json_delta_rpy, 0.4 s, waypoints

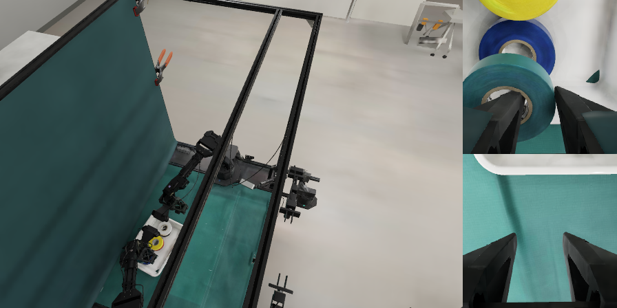R 142 -88 133, -1 0 -100, 99 -14 -1, 35. L 203 172 69, 0 -1 -100, -99 13 0, 22. Camera -314 368 1459, 17 -55 -82, -95 -30 0

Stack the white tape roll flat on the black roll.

{"right": {"position": {"x": -0.2, "y": 1.0, "z": -2.2}, "rotation": {"roll": -0.3, "pitch": 0.1, "yaw": 0.3}, "grip": 0.55}, "left": {"position": {"x": -2.5, "y": -1.8, "z": -23.0}, "rotation": {"roll": -0.1, "pitch": -0.1, "yaw": 0.0}, "grip": 0.00}}
